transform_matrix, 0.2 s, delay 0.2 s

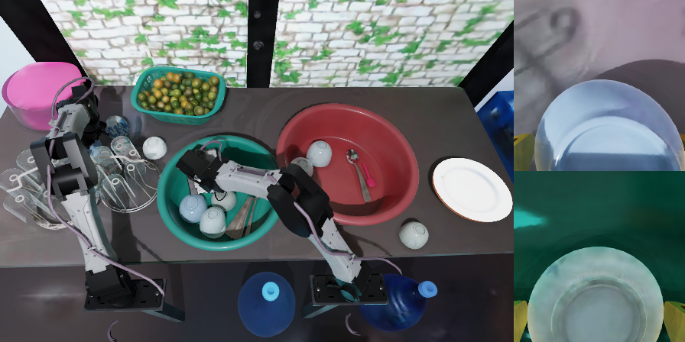R 340 87 25, 48 9 -87, 20 -98 1, 90. L 487 527 31, 9 48 -87, 97 -23 -3, 93. Camera -130 -28 891, 50 -3 -86, -3 -100 2
right matrix: 0.853 0.204 0.480 0.340 0.184 -0.979 0.090 0.087 0.488 0.011 -0.873 0.025; gripper: 0.090
left matrix: 0.211 0.973 0.089 0.487 0.849 -0.228 0.476 0.527 0.484 -0.025 -0.875 0.031; gripper: 0.093

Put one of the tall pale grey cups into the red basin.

right matrix: 0.853 0.204 0.481 0.340 0.182 -0.979 0.092 0.087 0.489 0.009 -0.872 0.029
left matrix: 0.187 0.974 0.128 0.490 0.845 -0.226 0.485 0.528 0.501 0.017 -0.865 0.076; gripper: 0.094
